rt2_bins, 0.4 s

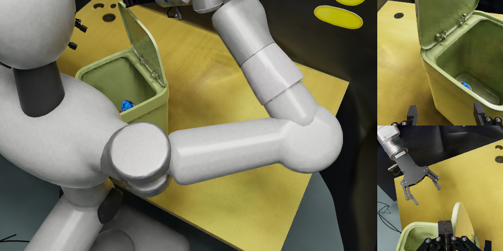R 337 42 516, 13 87 -48, 95 -24 -17, 0. L 308 225 343, 26 -83 -50, -96 -29 0, 69. Camera -247 -454 1049, 51 28 -82, 49 -87 0

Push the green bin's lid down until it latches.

0 142 110 99 132 186 121 255 128 128 128 128 128 128 0
